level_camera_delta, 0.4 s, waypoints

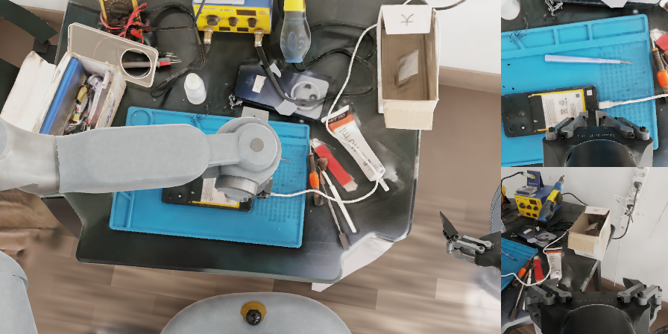R 351 982 157, -22 61 76, 96 -2 29, 102. L -9 1127 197, 0 100 -1, 98 0 -22, 14. Camera 1152, 0 98 21, 100 0 0

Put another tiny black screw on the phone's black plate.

L461478536500506500500
